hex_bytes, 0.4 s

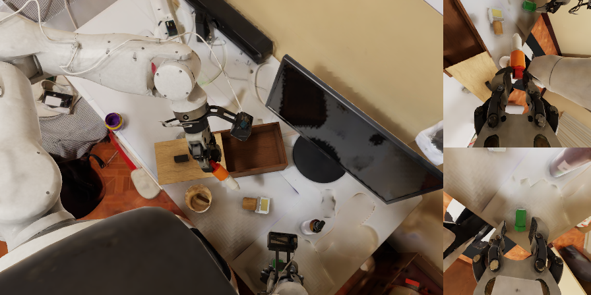R 149 967 -56, 2 94 34, 100 1 -9, 50. L -31 817 188, 23 77 -60, -15 -58 -80, 20. Camera 1041, 0 96 27, 100 0 0

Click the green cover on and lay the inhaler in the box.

7AA8268277E57AA85392D800800800800800800FFF
